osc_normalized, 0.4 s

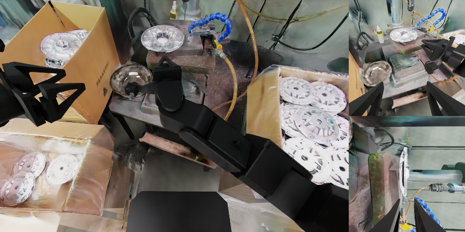R 567 54 368, 99 13 -4, 4 1 100, 19. L 438 241 433, 76 -54 -35, -58 -81 -1, 63. Base. Camera 218 25 668, 51 0 -86, 1 -100 0

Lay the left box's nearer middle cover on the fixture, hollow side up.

[-0.054, -0.001, 0.006, 0.001, 0.000, 0.004, 0.60, 0.000, 0.000, 0.000, 0.000, 0.000, 0.000, -0.28, 0.000, 0.000, 0.000]
